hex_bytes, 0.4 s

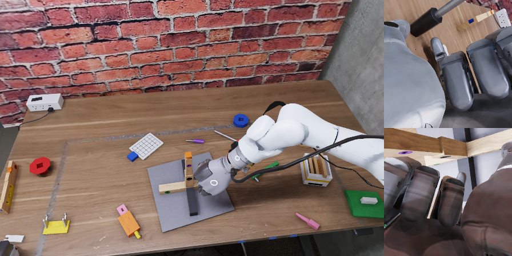R 57 753 430, -16 74 66, 87 -21 45, 57, tips -65 -132 232, -62 -200 233, -26 -147 132, -5 -150 127, 11 -158 120. L -602 850 228, -87 25 43, 44 0 90, 32, tips -74 147 217, -72 188 217, -34 149 119, -14 153 120, 4 157 115. Camera 873, 0 76 65, 100 0 0

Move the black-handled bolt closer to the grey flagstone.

8008008008008008005CF80080080080080080080080080080080080080080080080781188C8148027FAA3A800800800800800800800800800800800800800800800
